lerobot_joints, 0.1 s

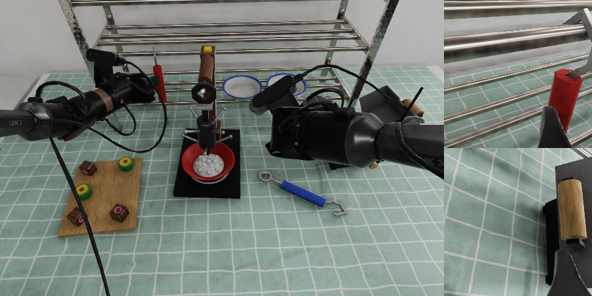R joints 42 107 -73 -62 57 55, 411 -147 150, 70 -37 -61, 10 -79 60, 31. L joints 0 120 -76 54 -42 -46, 574 188 166, 85 -49 -19, -49 -87 6, 34. Camera 0 29 528, 69 -2 -72, -3 -100 -1
{"right_j1.pos": 42.2, "right_j2.pos": 106.7, "right_j3.pos": -72.6, "right_j4.pos": -61.8, "right_j5.pos": 56.8, "right_j6.pos": 54.7, "right_grip.pos": 31, "left_j1.pos": 0.3, "left_j2.pos": 120.0, "left_j3.pos": -76.4, "left_j4.pos": 53.8, "left_j5.pos": -42.0, "left_j6.pos": -45.6, "left_grip.pos": 34}

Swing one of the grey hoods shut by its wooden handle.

{"right_j1.pos": 42.9, "right_j2.pos": 108.7, "right_j3.pos": -74.3, "right_j4.pos": -63.5, "right_j5.pos": 59.1, "right_j6.pos": 54.4, "right_grip.pos": 31, "left_j1.pos": 0.9, "left_j2.pos": 118.2, "left_j3.pos": -74.2, "left_j4.pos": 53.8, "left_j5.pos": -42.7, "left_j6.pos": -45.1, "left_grip.pos": 35}
